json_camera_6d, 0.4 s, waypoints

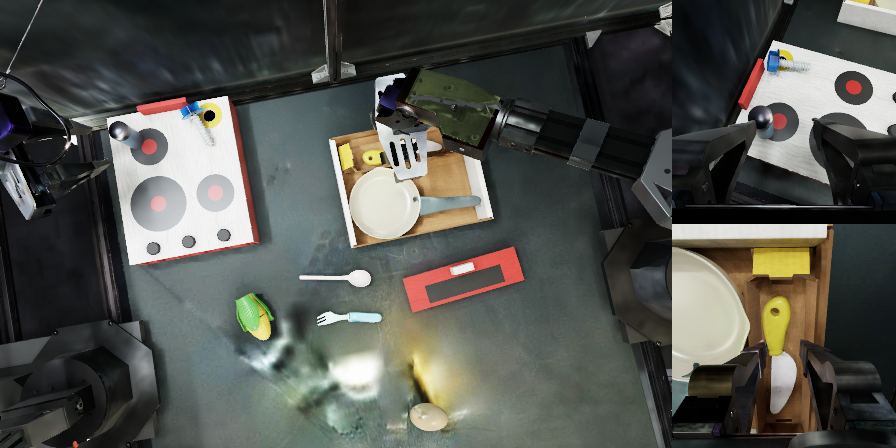R 82 -126 734, -2 9 100, -20 -98 9, 25. L -324 -103 603, 61 -30 74, 50 86 -6, 45. Camera 767, 0 -7 -100
{"right": {"position": [0.082, -0.126, 0.734], "rotation": [-0.981, 0.193, -0.033, -0.195, -0.977, 0.088], "gripper": 0.025}, "left": {"position": [-0.324, -0.103, 0.603], "rotation": [0.620, -0.402, -0.674, 0.499, 0.865, -0.057], "gripper": 0.045}}

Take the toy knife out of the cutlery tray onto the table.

{"right": {"position": [0.086, -0.121, 0.746], "rotation": [-0.979, 0.205, -0.015, -0.205, -0.973, 0.105], "gripper": 0.025}, "left": {"position": [-0.324, -0.102, 0.603], "rotation": [0.619, -0.403, -0.674, 0.501, 0.863, -0.057], "gripper": 0.046}}
